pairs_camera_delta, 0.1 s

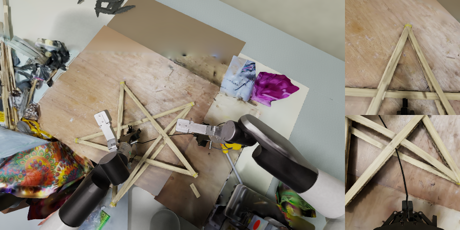R 97 79 766, -36 10 93, 20 -96 18, 3. L -174 74 800, -2 -34 94, 91 -39 -12, 16. Camera 859, 4 -25 -97

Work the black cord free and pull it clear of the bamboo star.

R: position x=-1 y=-1 z=-3 rotation rx=-0.1 ry=-0.3 rz=-0.1 grip=-3 | L: position x=-3 y=+17 z=+20 rotation rx=-0.2 ry=-0.4 rz=-0.3 grip=-16
